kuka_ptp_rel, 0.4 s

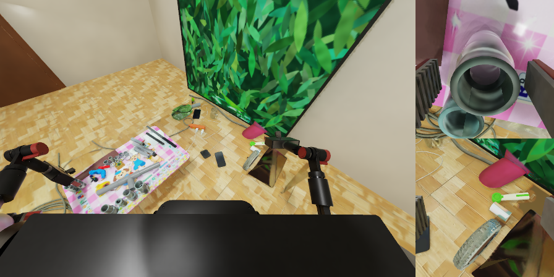R joints 113 -77 -86 -80 15 55 -7, 617 -405 159, 76 -2 -64, -1 -100 2, 70. L joints -98 -51 79 -67 -36 86 49, 367 747 66, 0 0 -100, -44 -90 0, 52. Torso joints 248. Base. Camera 108 0 811, 61 -1 -79, 0 -100 1

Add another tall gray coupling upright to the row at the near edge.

L: PTP_REL {A1 -0.13, A2 -0.24, A3 0.28, A4 0.82, A5 0.11, A6 -0.78, A7 0.22}
L: GRIP(21.2)
